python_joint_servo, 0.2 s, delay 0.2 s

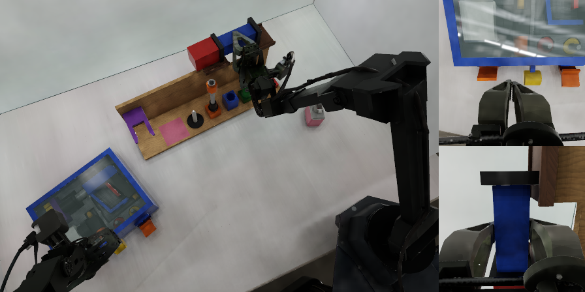R joints 5 40 22 19 -66 82, 585 -287 165, 98 -20 1, 1 2 -100, 37. L joints -9 2 49 3 32 -21, 284 254 97, 13 2 -99, 17 -99 0, 0. Camera 153 15 763, 31 -17 -94, -51 -86 -1
right.servo_j([0.087, 0.700, 0.390, 0.338, -1.144, 1.425])
right.gripper.move(0.037)
left.servo_j([-0.163, 0.032, 0.854, 0.047, 0.555, -0.375])
left.gripper.move(0.000)

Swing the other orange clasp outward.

right.gripper.move(0.000)
left.servo_j([-0.068, 0.026, 0.873, 0.035, 0.531, -0.273])
